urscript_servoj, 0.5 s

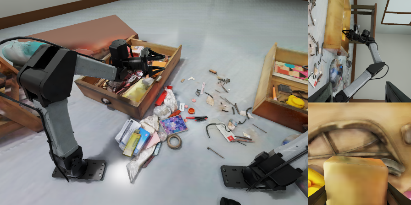R joints -53 133 119 -57 -7 -21, 333 -739 80, 29 -18 -94, -52 -86 1, 51. L joints -21 115 69 43 64 -91, 403 5 219, 8 -100 -2, 6 -2 100, 57. Camera -82 -2 555, 61 7 -79, 5 -100 -5
servoj([-0.9265, 2.3256, 2.0729, -0.9886, -0.1172, -0.3686]) # right
rq_move(123) # right
servoj([-0.3701, 2.0108, 1.2085, 0.7583, 1.1228, -1.5901]) # left
rq_move(107) # left

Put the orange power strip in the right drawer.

servoj([-0.9217, 2.3782, 2.0380, -0.9305, -0.1225, -0.3695]) # right
rq_move(228) # right
rq_move(111) # left
